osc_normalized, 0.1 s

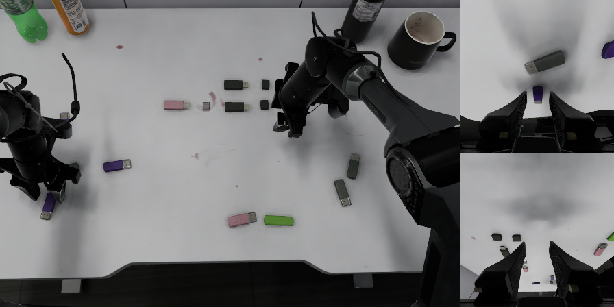R 395 -114 56, 0 25 -97, -100 1 0, 42. L 245 323 25, -34 4 -94, -14 -99 1, 41. Camera 0 -1 852, 37 -2 -93, 0 -100 2

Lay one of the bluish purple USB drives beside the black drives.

[0.000, 0.000, 0.000, 0.001, -0.004, 0.003, 0.15, 0.001, 0.001, -0.018, 0.000, 0.000, 0.000, 0.16]
